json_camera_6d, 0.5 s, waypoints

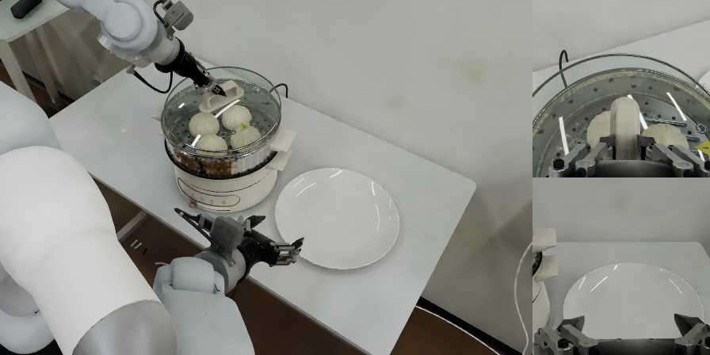R 34 101 892, 50 -21 84, 82 43 -38, 90. L -109 -203 1062, 46 23 86, 57 66 -48, 22. Camera 966, 0 -65 -76
{"right": {"position": [0.034, 0.101, 0.892], "rotation": [0.284, -0.876, -0.390, 0.816, 0.435, -0.381], "gripper": 0.090}, "left": {"position": [-0.109, -0.203, 1.062], "rotation": [0.683, -0.710, -0.171, 0.570, 0.664, -0.484], "gripper": 0.022}}

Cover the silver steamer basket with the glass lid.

{"right": {"position": [0.034, 0.102, 0.892], "rotation": [0.284, -0.876, -0.390, 0.816, 0.435, -0.382], "gripper": 0.090}, "left": {"position": [-0.114, -0.190, 1.059], "rotation": [0.687, -0.712, -0.146, 0.570, 0.653, -0.498], "gripper": 0.000}}
